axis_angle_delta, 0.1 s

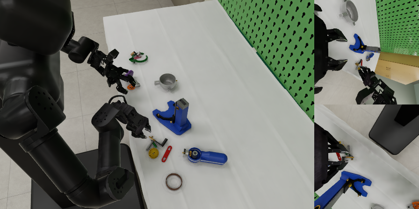R 332 -72 76, 37 1 -93, 71 64 29, 23. L 307 167 122, 60 -70 -39, -72 -68 12, 59. Camera 242 -662 1050, 14 60 -79, 97 -23 0

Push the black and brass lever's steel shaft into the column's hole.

right position: 1.0 0.0 -2.6; rotation: 0.08 0.17 -0.98 0.9; gripper: 2.3
left position: 0.0 0.0 0.0; rotation: -0.17 -0.42 -0.89 0.1; gripper: 6.1
